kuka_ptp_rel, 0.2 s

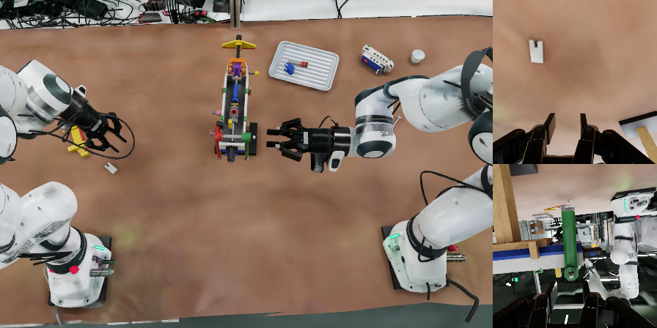R joints 26 0 13 -161 132 102 19, 269 -77 257, 9 100 1, -99 9 8, 39. L joints 39 -6 -42 -152 -42 124 -26, 337 410 128, -24 -50 -83, 85 -52 7, 38. Camera -271 20 1221, 43 -2 -90, -4 -100 0

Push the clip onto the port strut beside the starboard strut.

R: GRIP(39.2)
L: PTP_REL {A1 0.64, A2 -0.71, A3 -0.15, A4 -0.81, A5 4.20, A6 3.50, A7 0.09}
L: GRIP(37.8)
